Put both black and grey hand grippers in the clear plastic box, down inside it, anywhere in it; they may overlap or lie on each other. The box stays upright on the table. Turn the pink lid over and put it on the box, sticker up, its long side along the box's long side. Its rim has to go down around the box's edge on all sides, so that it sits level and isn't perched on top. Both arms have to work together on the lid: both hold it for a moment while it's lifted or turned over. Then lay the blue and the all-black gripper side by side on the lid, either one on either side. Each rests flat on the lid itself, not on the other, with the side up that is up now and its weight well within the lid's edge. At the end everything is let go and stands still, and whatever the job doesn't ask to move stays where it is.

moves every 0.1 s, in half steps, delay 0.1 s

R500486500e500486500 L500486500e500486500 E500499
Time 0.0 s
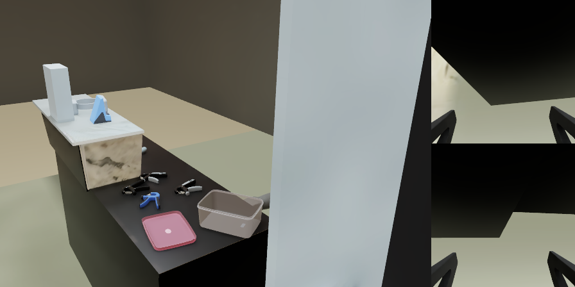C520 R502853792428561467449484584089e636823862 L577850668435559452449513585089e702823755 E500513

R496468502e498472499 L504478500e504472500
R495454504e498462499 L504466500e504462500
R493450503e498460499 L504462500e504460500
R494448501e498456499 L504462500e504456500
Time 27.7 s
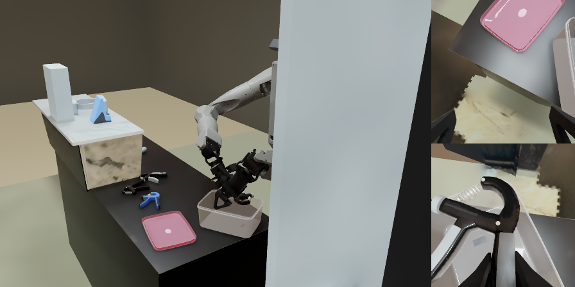C520 R518694618544577453426501433022e490648752 L505671562449582527546500589089e633650582 E500555

R503494499
R501492498
R502492497
R501494498
R501494498
R501496498
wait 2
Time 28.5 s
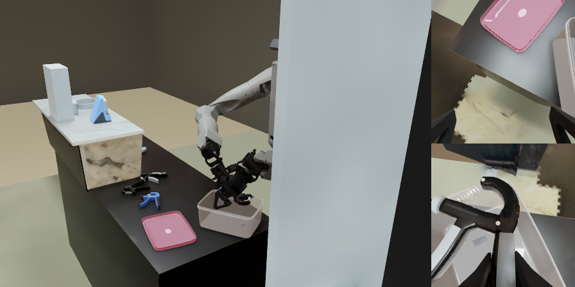C520 R518694618544577453426501433022e491649752 L505671562449582527546500589089e633650582 E500555

R498530499
R497562501
R498602503
R504630505
R510620506
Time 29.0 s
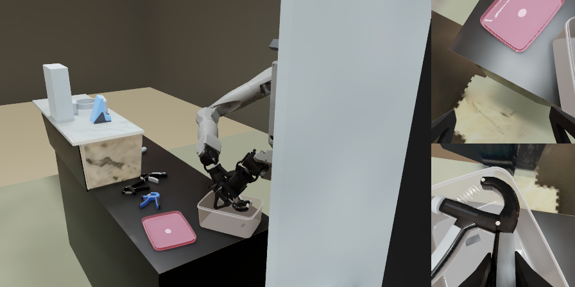C520 R517705618543576452426500433022e493652752 L505671562449582527546500589089e633650582 E500555

R508596503
R504564498
R500546493e523526491
R504538498e521524492
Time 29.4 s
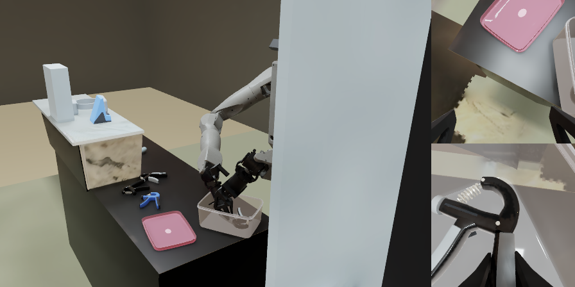C520 R517724619544577453426501433022e498659751 L505671562449582527546500589089e633650582 E500555

R507540500
R510530504
R506514502
R503500499500498500522
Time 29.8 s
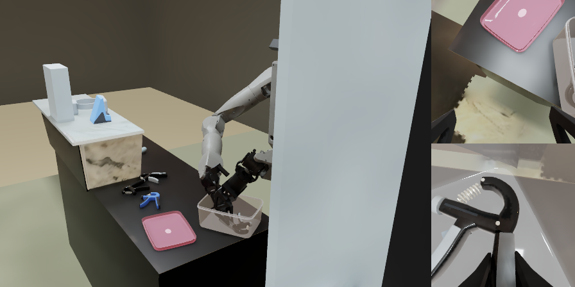C520 R518730619544577453426501433022e501662750 L505671562449582527546500589089e633650582 E500555

R501498498499500502522
R500500500500500500519
R502506504
R501506506
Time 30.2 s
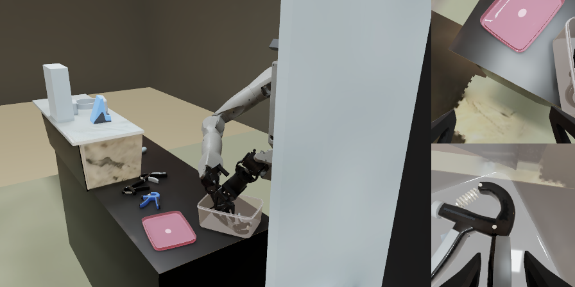C520 R518728618544576452426500433042e501662749 L505671562449582527546500589089e633650582 E500555

R502504504
hold
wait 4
R499466502
R500434500
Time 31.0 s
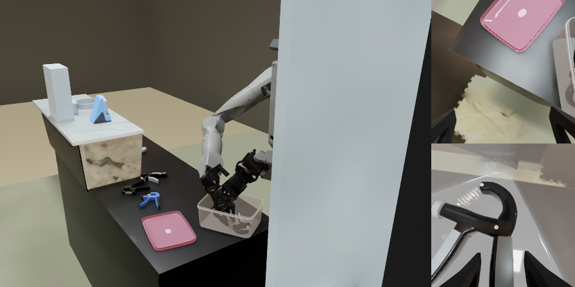C520 R518728618544577453426501432042e500661750 L505671562449582527546500589089e633650582 E500555

R499388502
R485358502498500503500
R458370537502492508500
R435398570506488513500
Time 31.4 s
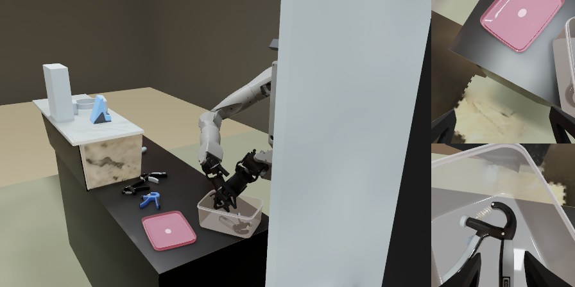C520 R519708620545577455428502431042e495655753 L505671562449582527546500589089e633650582 E500555

R409444599510486518500e460438574
R396474612511486521500e469446582
R405496617513486517500
R411498619513484517500
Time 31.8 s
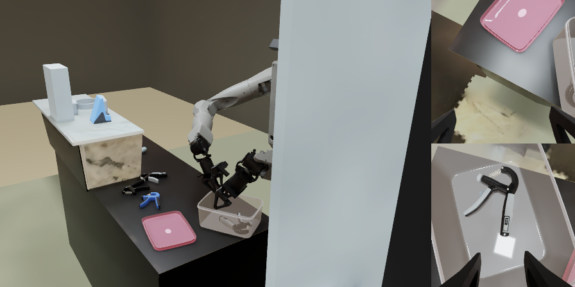C520 R501699642541585467437500422042e486641767 L505671562449582527546500589089e633650582 E500555

R408490612510482518500
R406484608509482520500
R404486612509484520505
R407492614510484518505e502470575
